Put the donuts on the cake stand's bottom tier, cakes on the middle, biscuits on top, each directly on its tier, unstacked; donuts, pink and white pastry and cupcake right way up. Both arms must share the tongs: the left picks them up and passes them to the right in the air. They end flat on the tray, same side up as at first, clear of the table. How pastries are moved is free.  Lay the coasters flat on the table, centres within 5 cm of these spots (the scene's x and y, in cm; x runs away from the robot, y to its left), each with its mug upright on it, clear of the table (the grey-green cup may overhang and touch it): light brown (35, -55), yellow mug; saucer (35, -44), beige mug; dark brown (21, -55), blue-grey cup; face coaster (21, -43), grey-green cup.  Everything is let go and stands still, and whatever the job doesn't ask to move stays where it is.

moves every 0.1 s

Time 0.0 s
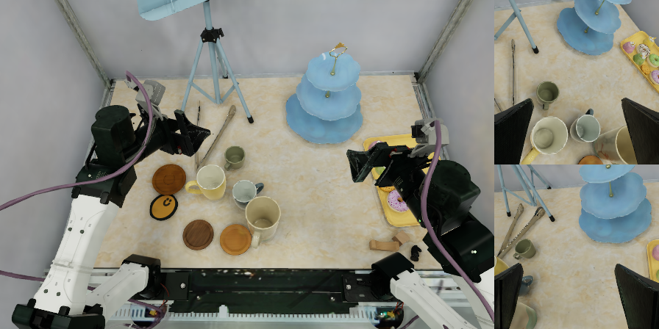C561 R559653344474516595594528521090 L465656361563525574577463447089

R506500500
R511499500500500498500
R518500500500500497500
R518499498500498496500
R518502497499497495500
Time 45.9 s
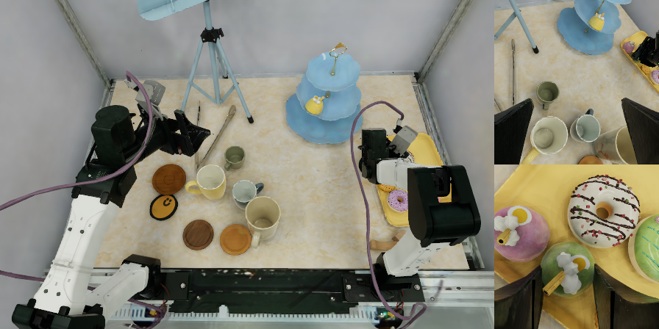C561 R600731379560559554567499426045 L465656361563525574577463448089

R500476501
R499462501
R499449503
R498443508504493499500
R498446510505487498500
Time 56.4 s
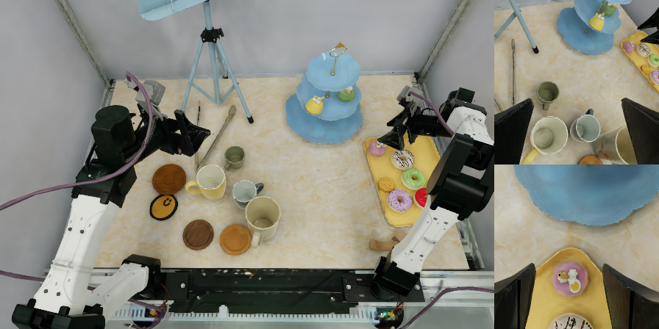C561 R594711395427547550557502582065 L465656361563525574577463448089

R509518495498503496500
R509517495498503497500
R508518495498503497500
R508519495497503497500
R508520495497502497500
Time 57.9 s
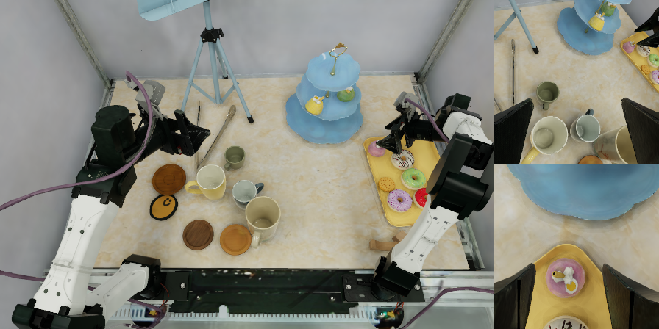C561 R595715396428547551557498582065 L465656361563525574577463448089

R506512493495503499500
R506511493495503499500
R507511493495503499500
R507511493495503499500
R506511493495503499500
R506511493495503499500
R507511493495503499500
R507511493495503499500
R506511493495503499500
R506511493495503499500
R506511493495503499500
R506511493495503499500
R506511493495503499500
R506511493496502499500
R505508495497502499500
R503505497
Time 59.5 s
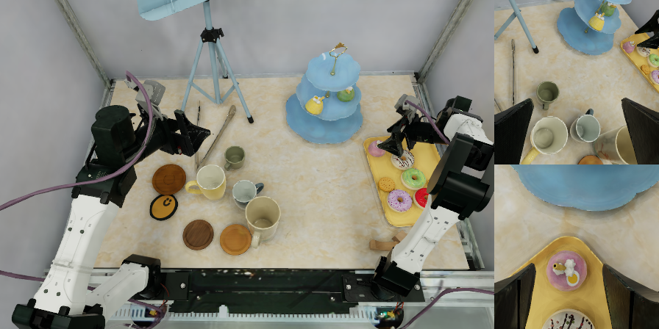C561 R596717394429549551559500581065 L465656361563525574577463448089

R501504498
R500503498
R500502499
R500502499
hold
R499504499499499500500
R499507499499497500500
R498511499499496500500
R497512499499495500500
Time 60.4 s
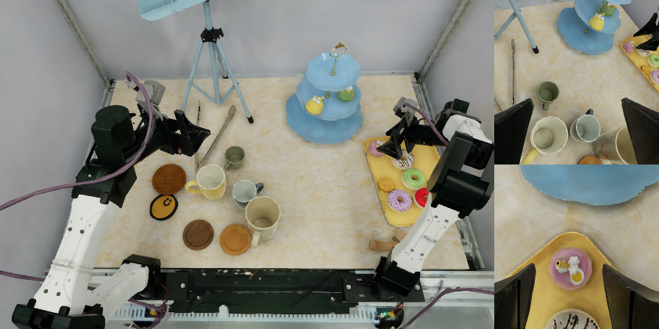C561 R596721393429550549558503582065 L465656361563525574577463448089

R498509502501494500500
R498507503502494499500
R499508505503495499500
R499508505504497499500
R499506505504497499500
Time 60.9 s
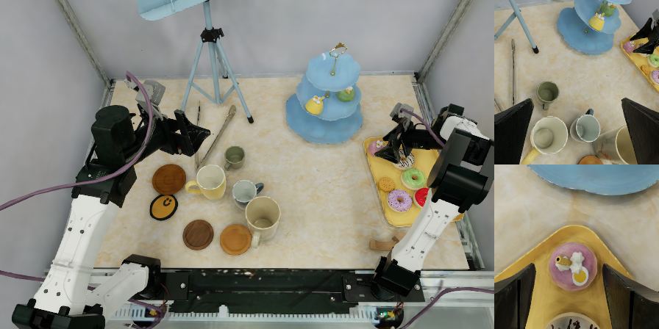C561 R596726393427551546555504584065 L465656361563525574577463448089

R498506504504498499500
R498508503503498500500
R497510502
R497508502
R497508501
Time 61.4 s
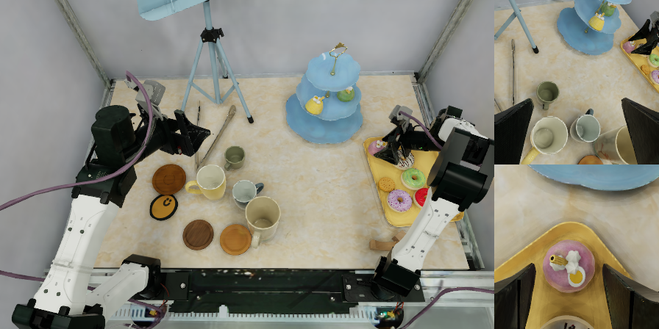C561 R596729393427551546555502584065 L465656361563525574577463448089

R497508501
R497508501
R496506501
R496503501
R497501502502498500495
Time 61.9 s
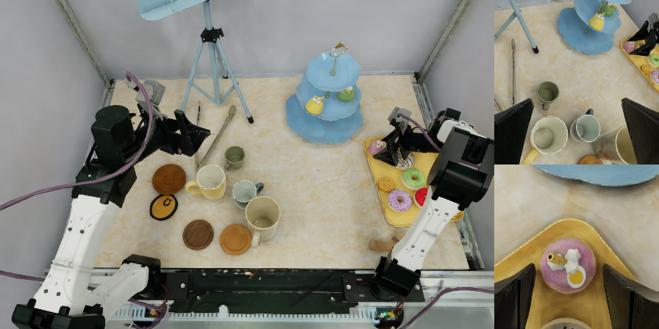C561 R596731393427551546555502584065 L465656361563525574577463448089

R496500501502498500495
R496500501501498501492
R496500501501498501492
R496500501501498501492
R496500501502498500492
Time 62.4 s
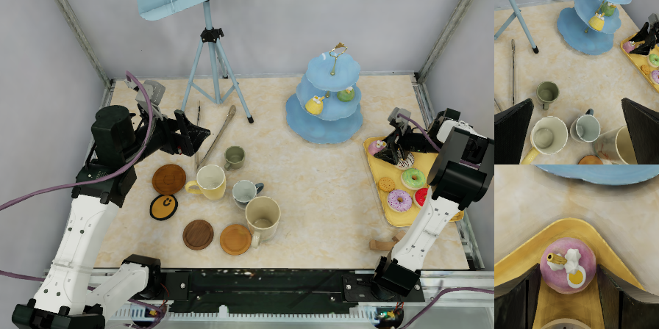C561 R596731393427551546554502584053 L465656361563525574577463448089

R496499501502498500492
R497499501502499500492
R498499501501499501492
R498499501501499501492
R498499501501499501492
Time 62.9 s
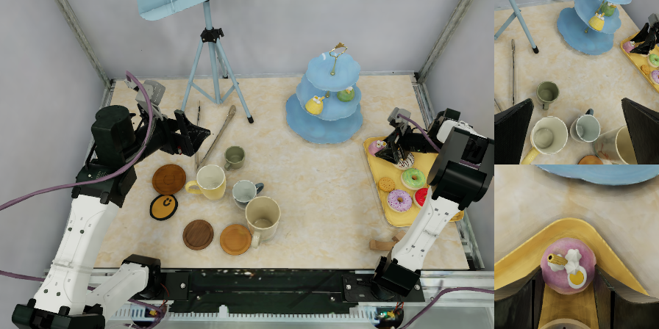C561 R596732393427551546554502584045 L465656361563525574577463448089

R497499501501499501495
R497499501501499501495
R497499501501499501506
R498498501
R498498501
R498498501
R498498501
R498498501
R498498501
R498498501
R498498501
R498498501
R498498501
R498498501
R499498501
R499499501
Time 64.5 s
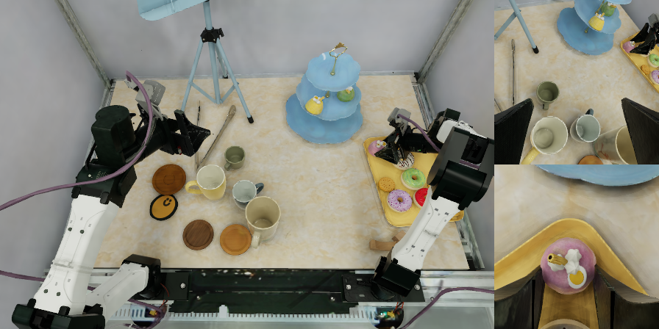C561 R596732393427550546554501584045 L465656361563525574577463448089

R499498501
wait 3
R499486500
R500473500
R500456501
R500439503
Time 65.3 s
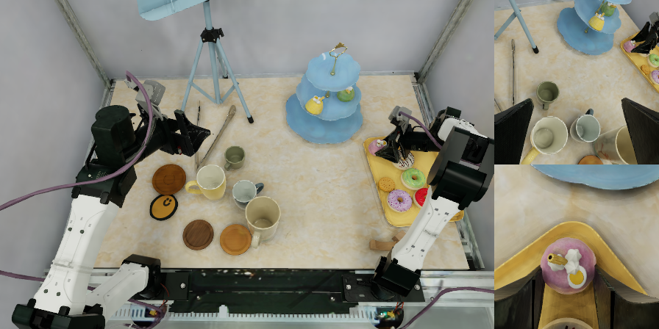C561 R596728393426550545554504584045 L465656361563525574577463448089

R496422504506506502500
R491411503508511504500
R491430500506510505500
R487439500505512507500
R486450502504514509500
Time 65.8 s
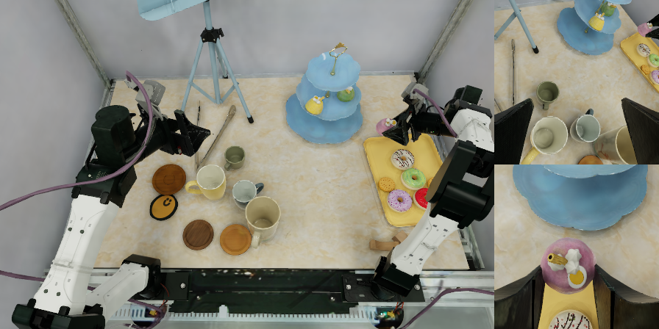C561 R594704394429544555561499579045 L465656361563525574577463448089

R478450500502518509500
R474438502505520506500
R475439506508523504500
R481451508508527503500
R490472509507528504500
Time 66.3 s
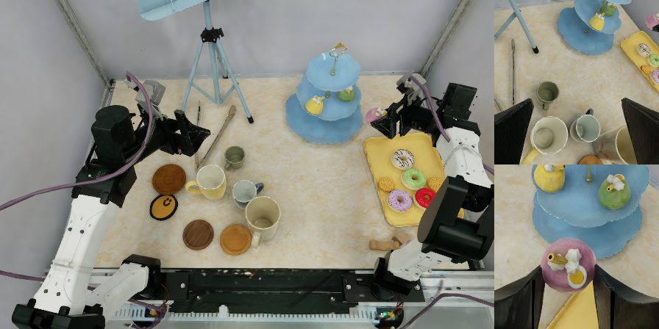C561 R582688391435536567572502569045 L465656361563525574577463448089

R498483511507529505500
R502485514509528504500
R503482514511527502500
R500479515511524500500
R498478516509522498500
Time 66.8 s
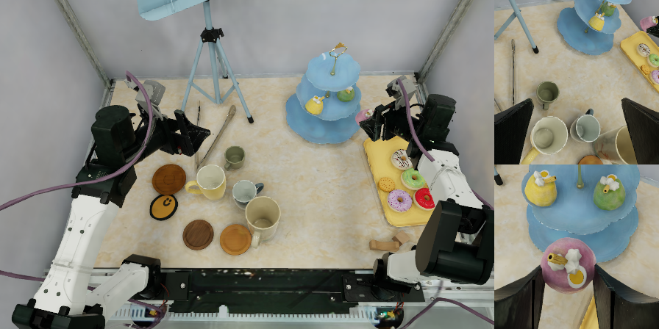C561 R575688392451533581586505550045 L465656361563525574577463448089

R496481517506517497500
R495487517502514496500
R494493521500512496500
R493497527500510496500
R497499531501510497500
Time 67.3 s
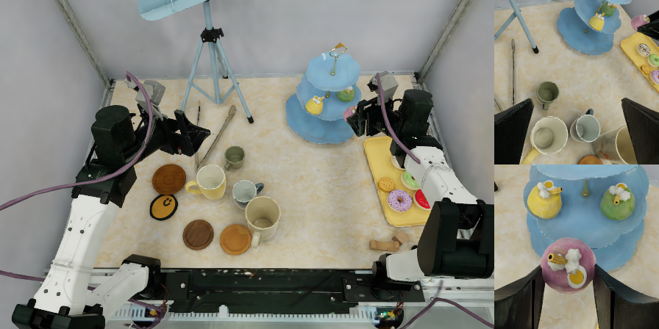C561 R567690396456538582589503546045 L465656361563525574577463448089

R502499529502509498500
R505497528504509498500
R504492531506508498500
R501491533507507497500
R500491535507507497500
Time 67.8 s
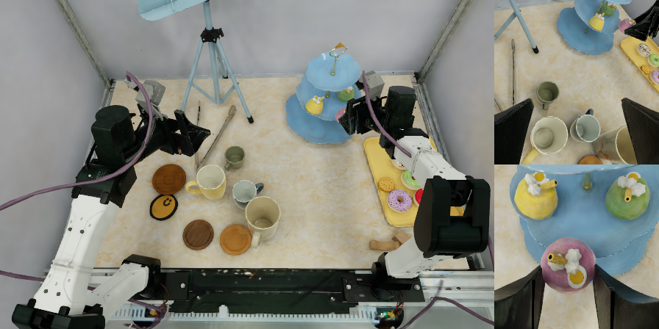C561 R565699402458544579589505545045 L465656361563525574577463448089

R501491534507507497500
R503490532507507497500
R504489529507507497500
R505488526507507498500
R506485523508506498500
